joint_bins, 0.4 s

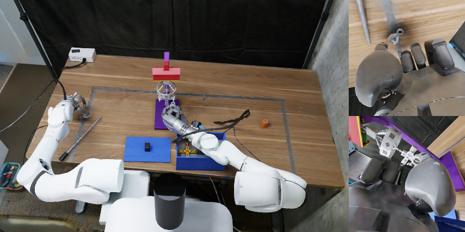R joints -36 -44 -60 -112 -153 2 2, 537 62 158, 97 10 -20, 8 -99 -10, 25, tips 11 -142 238, 15 -180 241, 17 -136 140, 37 -141 133, 51 -143 120. L joints 54 59 11 -85 25 11 -20, 564 508 43, 13 -17 -98, 82 57 1, 37, tips -39 140 238, -37 186 239, -8 145 143, 13 145 141, 30 153 122. Camera -339 -14 1292, 59 5 -81, 9 -100 1

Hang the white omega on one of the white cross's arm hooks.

131 132 128 135 128 127 125 0 128 128 128 128 128 128 128 128 128 128 128 128 128 128 128 128 128 128 128 128 128 128 107 128 128 128 128 128 128 128 128 128 128 128 128 128 128 128
